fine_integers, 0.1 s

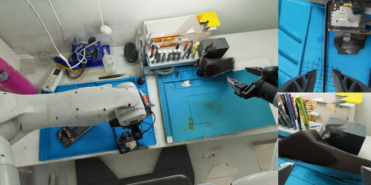R 355 -409 186, 77 29 -57, 34 -94 -2, 80. L 281 -15 56, 0 0 -100, -16 99 -1, 19. Camera 99 -12 834, 36 -6 -93, -16 -99 0
35468,-40868,18564,-25936,-4463,-13609,7960,28140,-1510,5609,-2597,31281,-81,1901

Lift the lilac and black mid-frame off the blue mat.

35468,-40868,18564,-25936,-4463,-13609,7960,27469,-1710,3685,-2499,31389,-84,1802
